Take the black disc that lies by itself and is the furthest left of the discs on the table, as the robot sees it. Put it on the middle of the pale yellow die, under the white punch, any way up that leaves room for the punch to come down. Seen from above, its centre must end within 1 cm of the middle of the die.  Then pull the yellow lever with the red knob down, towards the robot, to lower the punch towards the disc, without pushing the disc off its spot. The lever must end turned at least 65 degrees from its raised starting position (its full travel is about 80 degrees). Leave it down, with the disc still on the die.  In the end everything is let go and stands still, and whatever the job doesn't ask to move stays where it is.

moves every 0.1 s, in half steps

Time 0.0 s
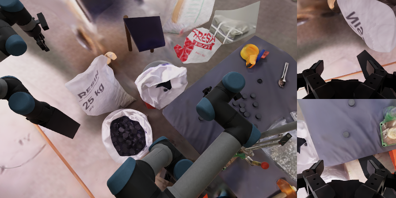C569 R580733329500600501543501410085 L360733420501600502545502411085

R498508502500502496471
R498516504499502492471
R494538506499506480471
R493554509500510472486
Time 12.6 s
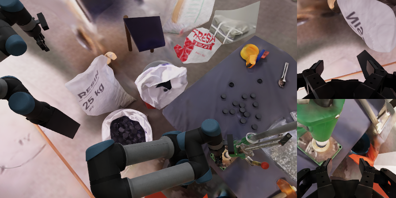C569 R599769267536584460482464408054 L360733420501600502545502411085

R484446437500488526500
R482440441500490524500
R480438445500490524500
R481434451502490524500
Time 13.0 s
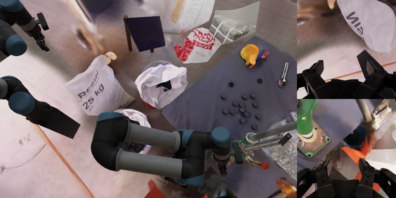C569 R595759256524589461494462408054 L360733420501600502545502411085

R481434455506488524500
R491432460510486523500
R500432464514482523500
R522426467524476523500
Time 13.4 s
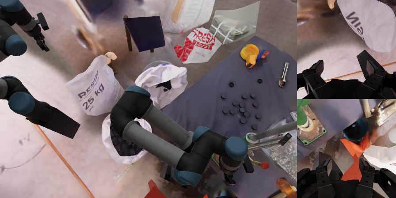C569 R594747249514594469509468406054 L360733420501600502545502411085

R536420466529470520500
R565414476537460514500
R579416487539452508500
R599424512540446503500
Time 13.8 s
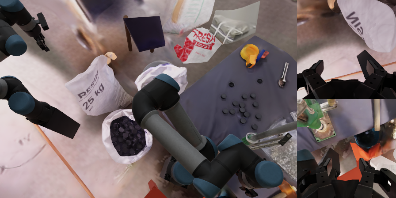C569 R605732245510599494535491407054 L360733420501600502545502411085

R602432531538446502500
R602452553530454500500
R594466560526462500500
R572488557516474501500
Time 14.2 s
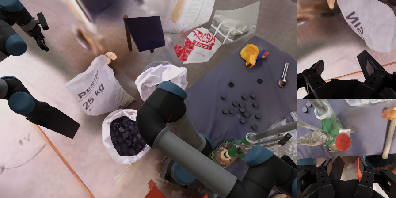C569 R622724254508598516559508420054 L360733420501600502545502411085

R555498547510484499500
R534506534504494500500
R526506524
R513502513
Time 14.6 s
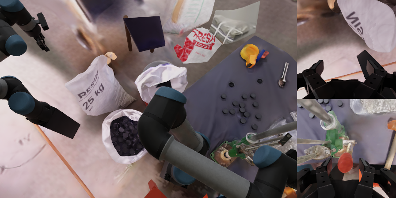C569 R628724260506598519563511423054 L360733420501600502545502411085

R506500506
hold
hold
R502500500500500498460
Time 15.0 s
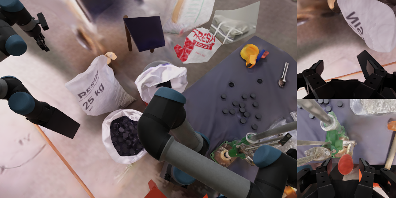C569 R629724260507598519563511423054 L360733420501600502545502411085

R502500500500500498460
R502500500500500500460
R500500500500500500460
R500500500500500500473
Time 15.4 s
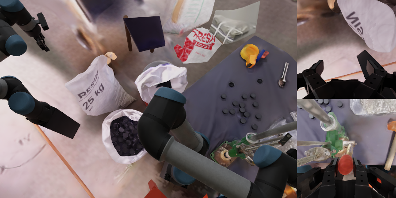C569 R629724260507598519563511423027 L360733420501600502545502411085

R500500500500500498473
R500498500500500498473
hold
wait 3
R494502494
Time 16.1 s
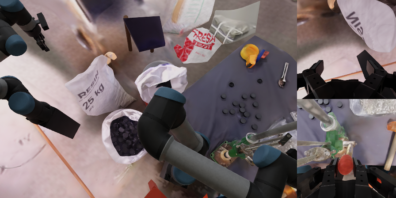C569 R629724260507598519563510423027 L360733420501600502545502411085

R485504489
R470510478498498502490
R460516469
R451524461496500504490
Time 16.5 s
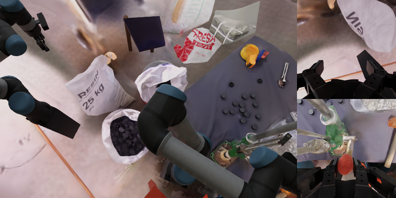C569 R624726256506598519564510424027 L360733420501600502545502411085

R451530459
R451534461
R453538461498500504490
R456542465496500504490
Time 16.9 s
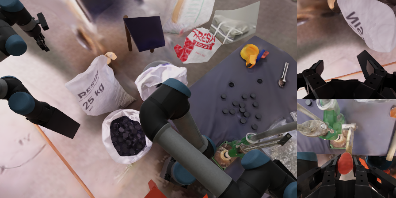C569 R616732250506598518564510424027 L360733420501600502545502411085

R458546465496500506490
R460552469
R462556468498502504490
R466558472498502504490
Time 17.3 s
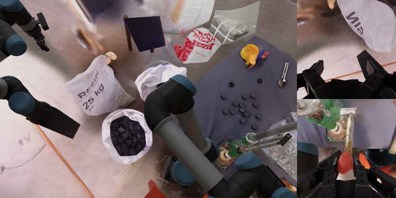C569 R609740244504599516563510423027 L360733420501600502545502411085

R468560476498500504490
R473562480498500504490
R475564482
R479566485498500504490
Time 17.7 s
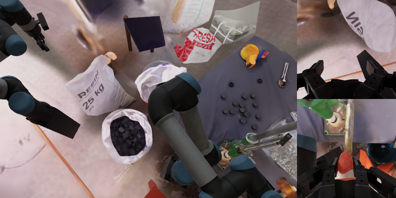C569 R604751240502599514563510423027 L360733420501600502545502411085

R483568487
R487568491498500504490
R490568495
R494554498
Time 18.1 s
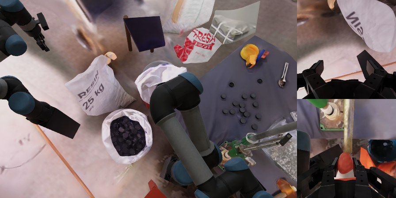C569 R602762238500599513563510423027 L360733420501600502545502411085

R496540500500500502490
R498520504
R498512504
R498506504
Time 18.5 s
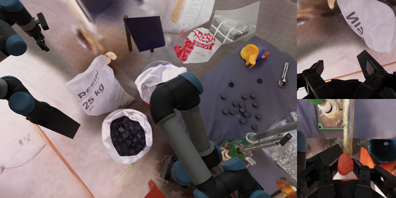C569 R601765238499599512563510423022 L360733420501600502545502411085

R498506502502500500475
R498504500500500502481
R498504500500500502488
hold
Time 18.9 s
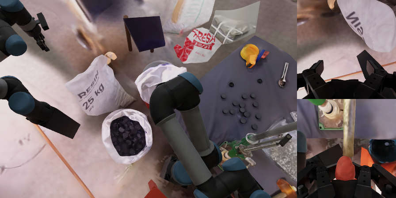C569 R601766238499599513563510423000 L360733420501600502545502411085

R500500500
hold
hold
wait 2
R500500500500500500540
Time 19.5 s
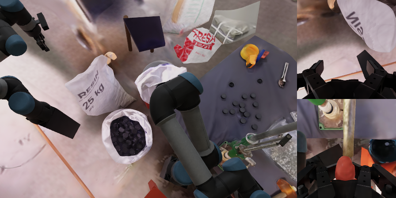C569 R601766238499599513563511423000 L360733420501600502545502411085

R500500500500500500540
R500500500500500500540
R500500500500500500540
R500500500500500500530
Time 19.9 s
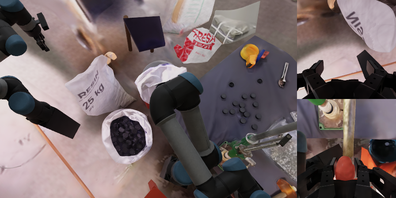C569 R601766238499599513563511423041 L360733420501600502545502411085

R500500500500500500519
R500500500500500500507
hold
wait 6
R500490500
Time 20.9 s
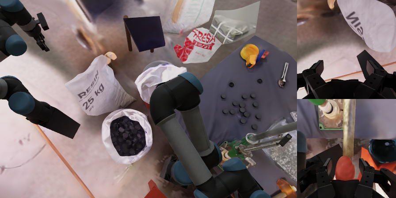C569 R601766238499599513563511423054 L360733420501600502545502411085

R502480500
R506462500500498498500
R508450499
R508452497
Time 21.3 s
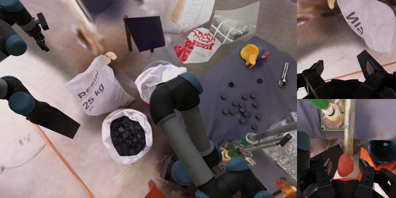C569 R602759238499599513563510423054 L360733420501600502545502411085

R506462500
R504482500
R502490500
hold
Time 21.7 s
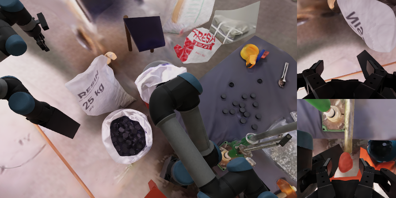C569 R603756238499599513564510424054 L360733420501600502545502411085

hold
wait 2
R500500500502500498460
R500500500502500498460
R500500500500500500460
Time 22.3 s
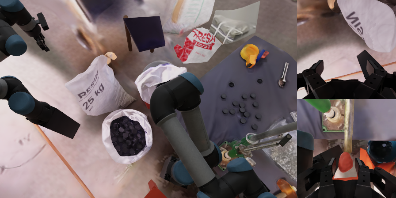C569 R603756238500599513564510424033 L360733420501600502545502411085

R500500500500500500461
R500500500500500500473
R500500500500500500473
R500500500500500500473
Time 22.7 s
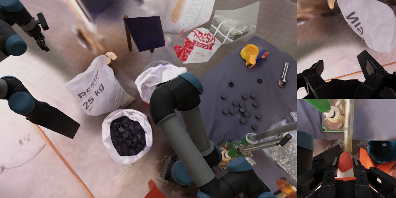C569 R603756238500599513564510424027 L360733420501600502545502411085

hold
hold
hold
hold
R498508498
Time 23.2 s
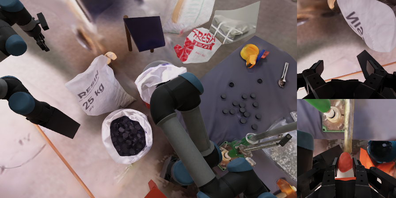C569 R603756238500599514564510424027 L360733420501600502545502411085

R498518498
R496528496498500502490
R496532496
R496530496
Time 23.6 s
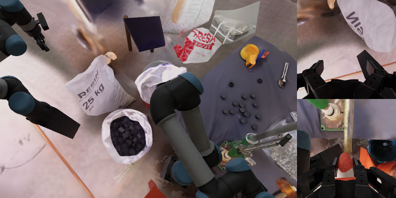C569 R602760237499599513564510424027 L360733420501600502545502411085

R496528496
R498518498
R498510498
hold
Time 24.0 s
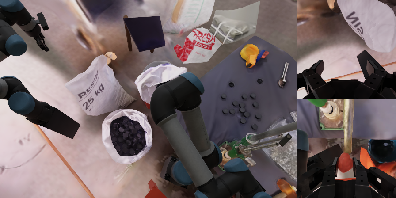C569 R602763237499599513564510424027 L360733420501600502545502411085

hold
R498502500500500500533
R498502500500500500533
R500502500500500500533
